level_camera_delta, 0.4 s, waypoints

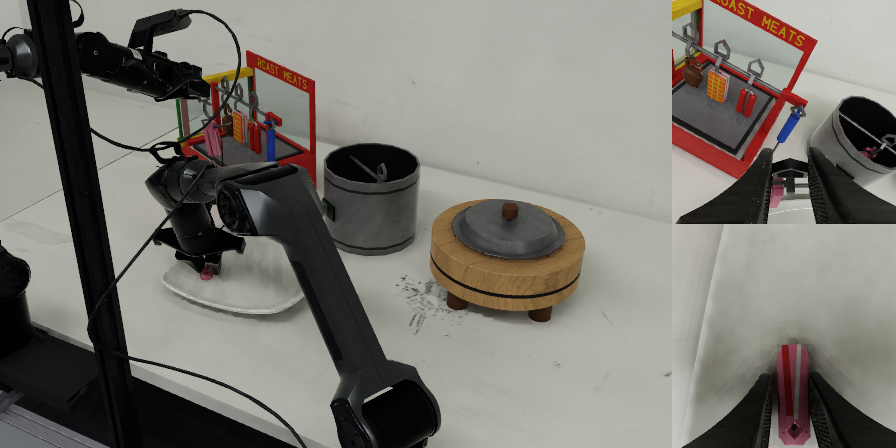R -206 690 1070, 9 91 41, 98 0 -20, 21. L -221 433 1185, 58 48 66, 82 -32 -48, 21. Camera 711, 0 50 87, 100 0 0

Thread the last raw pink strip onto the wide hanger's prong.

R503498504501501501479 L500500500500500500479
